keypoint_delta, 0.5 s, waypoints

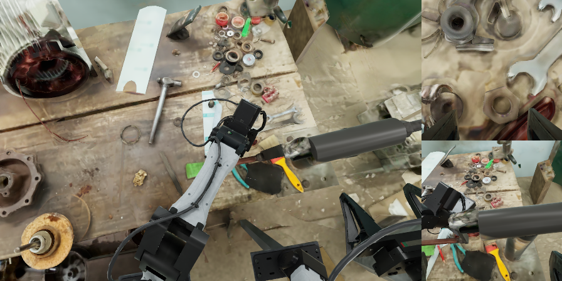R 246 341 -7, -13 55 82, 99 3 14, 98. L 97 719 196, 24 91 35, 88 -5 -46, 56. Camera 757, 0 97 23, 100 0 0

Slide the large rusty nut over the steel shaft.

R500500500495500499504500501 L507498505498503505491496511
